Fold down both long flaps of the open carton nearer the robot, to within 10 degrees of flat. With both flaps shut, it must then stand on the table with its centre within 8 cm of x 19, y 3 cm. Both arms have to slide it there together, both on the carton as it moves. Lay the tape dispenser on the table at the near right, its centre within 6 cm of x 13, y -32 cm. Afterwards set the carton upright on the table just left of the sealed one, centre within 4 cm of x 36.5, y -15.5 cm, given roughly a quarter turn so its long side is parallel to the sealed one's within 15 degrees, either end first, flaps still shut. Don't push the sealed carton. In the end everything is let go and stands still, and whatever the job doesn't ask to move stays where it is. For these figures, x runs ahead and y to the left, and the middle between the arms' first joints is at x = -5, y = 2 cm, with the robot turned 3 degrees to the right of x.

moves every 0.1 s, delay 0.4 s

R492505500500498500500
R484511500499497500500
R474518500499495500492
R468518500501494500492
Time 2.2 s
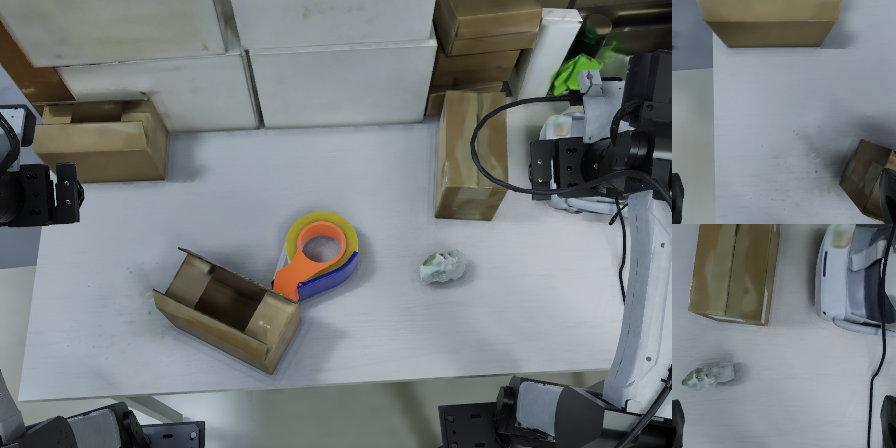C566 R575677345497590544600500507098 L412679337497589546600500506098

R465517501503494500500
R478507503505497500500
R478508505505498500494
R475510505505498500494
R467516503503495500500
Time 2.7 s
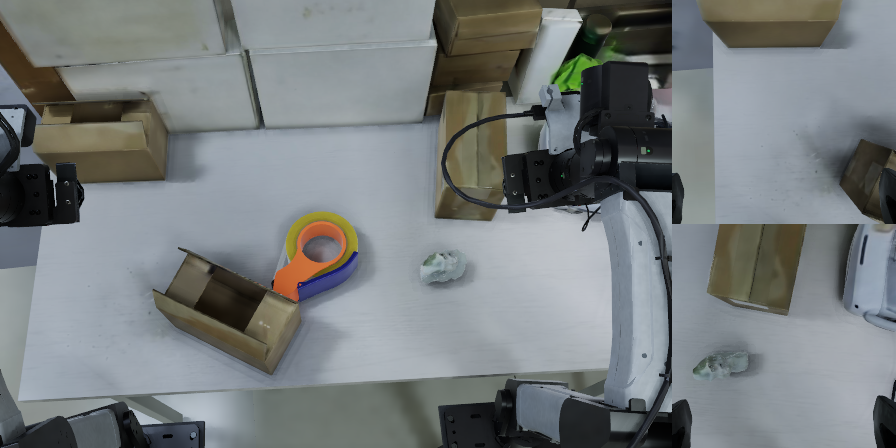C566 R566685344493592538599502516091 L412679337497589546600500506098

R475510504503497500500
R477510506504498500494
R474513506504498500494
R466519504503496500500
R475513505503498501500
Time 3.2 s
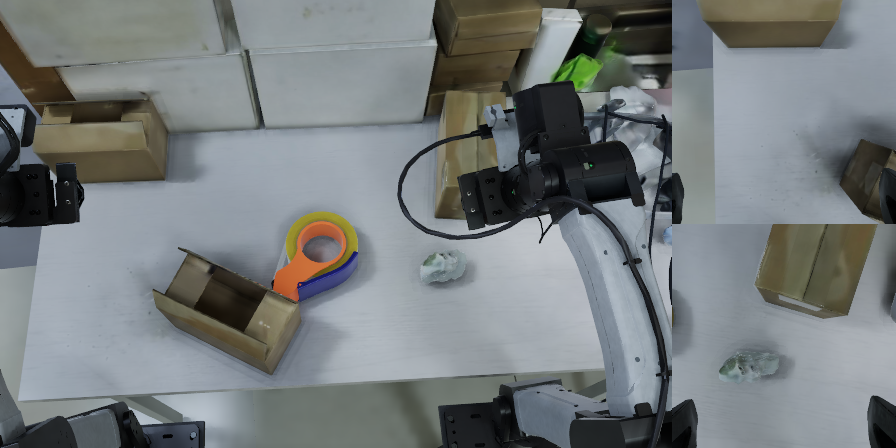C566 R554693344489593536597502525085 L412679337497589546600500506098

R475513507503498501494
R472516508502497500494
R465522507501495500500
R473516506501497500500
R475516507502498500494
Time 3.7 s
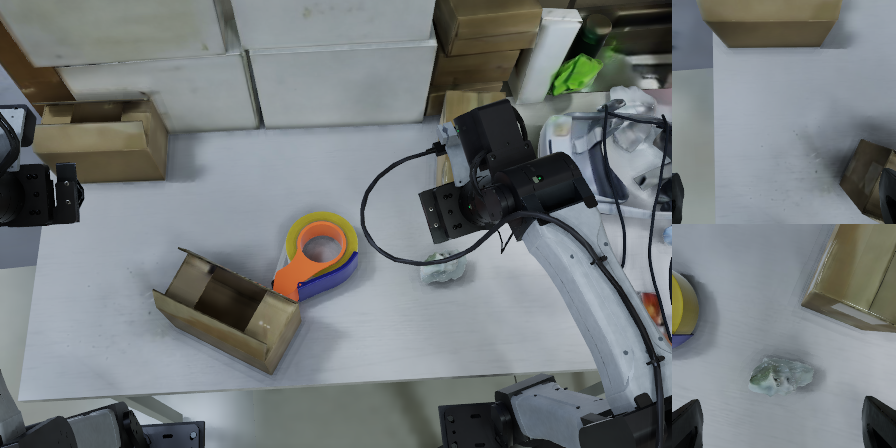C566 R542700343486593535594501533078 L412679337497589546600500506098

R472516507503497501494
R464522506502495500500
R473517506501496500500
R474515507502497501492
R476512507502498501492
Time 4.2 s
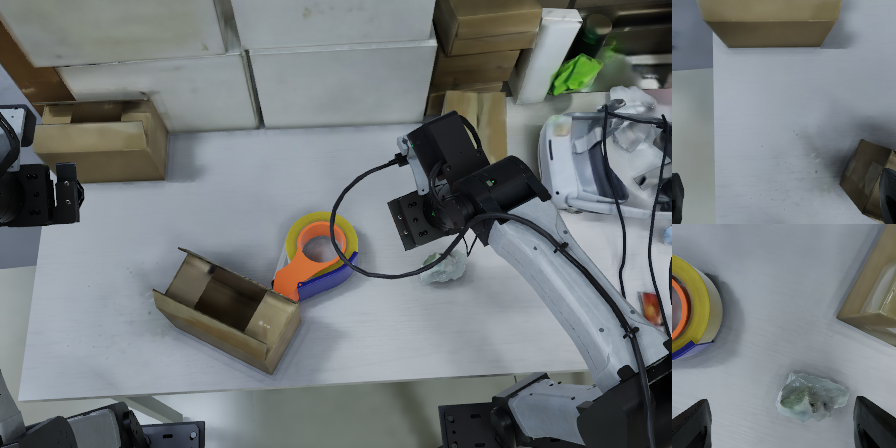C566 R531707344484593533591501540070 L412679337497589546600500506098

R475514505502497501495
R476514504501497500500
R481512504
R486507504502499500500
R489506504
